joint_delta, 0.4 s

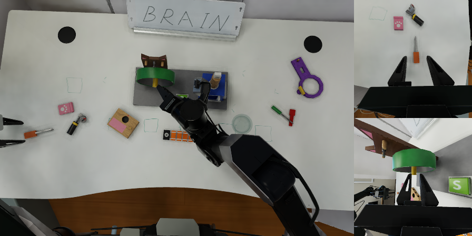R joints 44 139 -65 -57 -5 65, 423 62 88, 71 59 -38, -2 -52 -85, 23. L joints 44 142 -93 67 -39 130, 291 478 52, 12 -68 -72, -97 -25 7, 54. Camera 195 14 951, 17 1 -99, 3 -100 0

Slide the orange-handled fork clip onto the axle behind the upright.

L509514503488486543501
